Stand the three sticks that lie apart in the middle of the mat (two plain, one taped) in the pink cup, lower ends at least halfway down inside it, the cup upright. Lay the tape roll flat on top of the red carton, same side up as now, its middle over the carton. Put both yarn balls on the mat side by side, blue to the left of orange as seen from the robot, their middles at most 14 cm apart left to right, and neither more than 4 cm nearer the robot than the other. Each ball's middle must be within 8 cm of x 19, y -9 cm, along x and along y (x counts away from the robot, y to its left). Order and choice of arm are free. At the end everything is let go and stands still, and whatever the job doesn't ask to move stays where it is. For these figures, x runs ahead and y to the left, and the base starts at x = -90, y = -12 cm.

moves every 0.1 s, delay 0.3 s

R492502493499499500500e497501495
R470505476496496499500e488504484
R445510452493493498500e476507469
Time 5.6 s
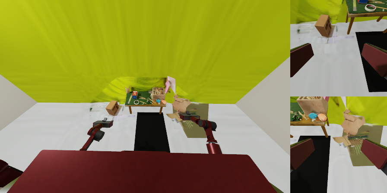C543 R612696383502567574600500497092e611657250 L399710370501570571600502497091e390660239 E500543

R429509431491492499500e466507454
R423503417489492499500e460504446
R427494412490493499500e458498443
R437485415491495501500e459493443
R451478424492497502500e464490450
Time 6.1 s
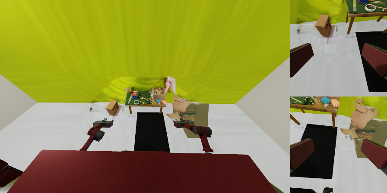C543 R587700360497576565600497509092e600659235 L399710370501570571600502497091e390659239 E500543

R466478441494499501500e472489462
R483485466496501501500e483492478
R494494488e494497492
R499497499
R501498501
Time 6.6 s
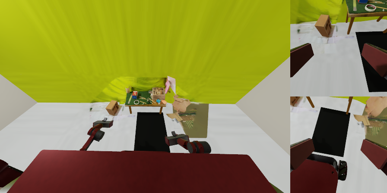C543 R558693321492585552599499517092e582656211 L399710370501570571600502497091e390659239 E500543

R502498502
R502498502
hold
L506498502500502501500e500500503
L521491505499507503500e498500510
L540482508497513505500e497499519
L556475508496519508500e496498528
L567469504496525511500e495497534
